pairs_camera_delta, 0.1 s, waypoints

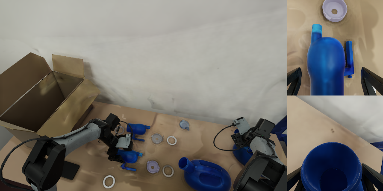R 533 218 823, 28 12 95, 89 -42 -21, 76. L -96 304 799, 55 71 44, -22 64 -74, 86. Camera 864, 0 -69 -73

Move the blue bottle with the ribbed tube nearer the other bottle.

R: position x=-2 y=-6 z=+4 rotation rx=+0.9 ry=+0.2 rz=+0.2 grip=-13 | L: position x=-1 y=-12 z=-8 rotation rx=+1.8 ry=+1.0 rz=-0.7 grip=+1
